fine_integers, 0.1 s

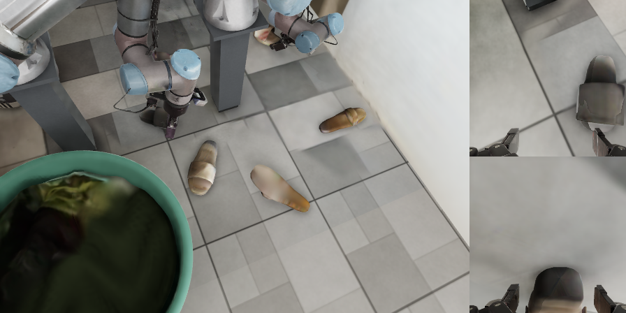R 215 -607 19, 61 35 -71, -50 87 -1, 85. L -102 -34 108, 7 23 -97, 90 -43 -3, 84. Camera -667 33 1003, 38 -23 -90, -38 -92 7
21517,-60675,1947,-6176,22873,2474,8479,-10163,-3397,10812,-25234,-15773,-2758,8386

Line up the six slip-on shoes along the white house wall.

21614,-60494,2047,-6076,22895,2427,4490,824,-2142,11203,-24157,-16958,-1771,8719
